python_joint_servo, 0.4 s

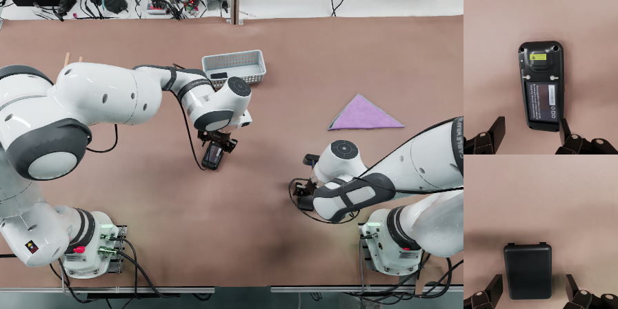R joints 34 1 35 -170 41 165 40, 104 -258 17, -20 2 -98, -16 -99 1, 76. L joints -48 24 -10 -116 8 123 -40, 288 99 79, -14 26 -96, -40 -90 -19, 66. Camera -98 28 1036, 35 0 -94, -1 -100 0
right.servo_j([0.595, 0.020, 0.608, -2.959, 0.711, 2.878, 0.695])
right.gripper.move(0.076)
left.servo_j([-0.841, 0.424, -0.172, -2.024, 0.146, 2.144, -0.701])
left.gripper.move(0.066)

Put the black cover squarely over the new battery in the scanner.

right.servo_j([0.590, 0.069, 0.608, -2.938, 0.715, 2.909, 0.683])
left.servo_j([-0.834, 0.400, -0.183, -2.039, 0.121, 2.140, -0.687])
